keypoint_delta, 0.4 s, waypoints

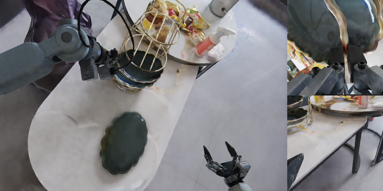R 555 704 175, -20 29 94, 98 -2 21, 101. L 172 728 465, 61 70 37, -75 66 -4, 5. Camera 842, 33 86 40, 93 -35 0

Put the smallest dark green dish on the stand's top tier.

L465468416494515470489525467
